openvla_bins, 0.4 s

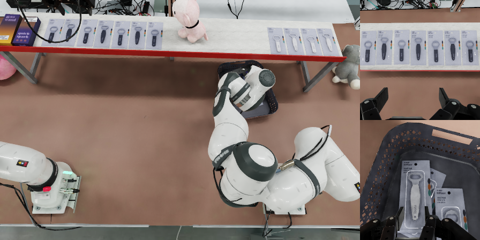R 306 -155 1196, -7 0 100, 93 -36 6, 40. L -344 -358 752, -1 16 99, 100 3 1, 88. Camera 1075, 2 -40 -92

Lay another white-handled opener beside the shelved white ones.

128 130 134 128 128 128 115 128 128 128 128 128 128 255
